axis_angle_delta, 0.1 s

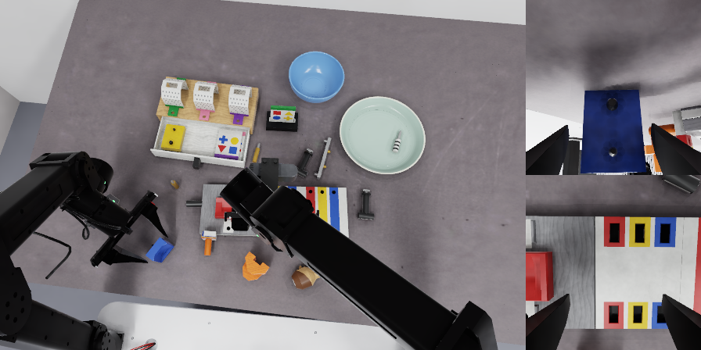R 286 0 71, 26 1 -97, 7 -100 0, 72. L 201 237 41, -36 -61 -71, 86 -50 0, 62. Camera 144 5 763, 31 3 -95, 9 -100 0

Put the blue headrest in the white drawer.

right position: 0.0 0.0 0.0; gripper: 7.2
left position: 0.0 -0.3 -0.8; rotation: -0.78 -0.15 0.60 0.4; gripper: 6.3
